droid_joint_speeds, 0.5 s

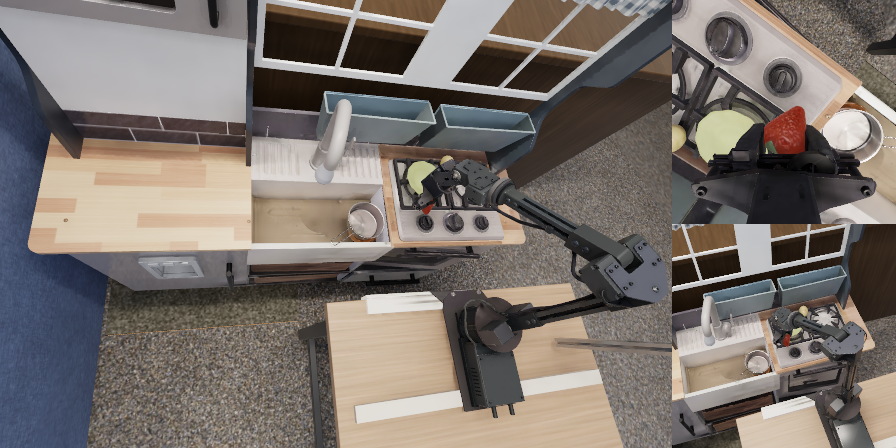R joints 24 6 26 -6 52 -8, 278 106 78, 9 -8 -99, -56 82 -12, 36. Camera 0 499 700, 32 -26 -91, -9 -96 25

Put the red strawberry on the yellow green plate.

[-0.28, 0.26, -0.37, 0.10, 0.12, 0.06, 0.56]
